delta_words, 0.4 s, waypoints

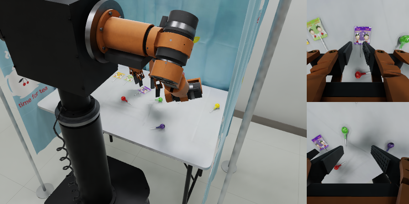R 18 786 1065, 0 100 0, 33 0 -95, 66. L -75 840 1226, 13 98 14, 72 0 -70, 27. Camera 902, 1 63 78, 100 -1 0

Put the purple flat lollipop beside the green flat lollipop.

R right 2 near 2 tipaway 0 open 2 L right 20 up 7 near 11 tipnear 1 cw 2 tipleft 1 open 1
